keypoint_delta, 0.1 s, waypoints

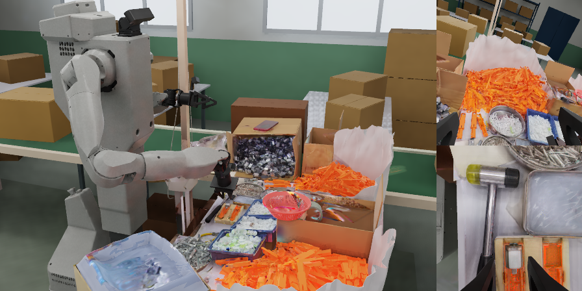R 37 822 1640, 13 91 39, 95 0 -31, 30. L -32 497 1944, 94 0 -35, -33 -34 -88, 89. Camera 886, 0 34 94, 100 0 0

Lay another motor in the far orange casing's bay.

R502492505495500502504501499 L500498501501506502499502494
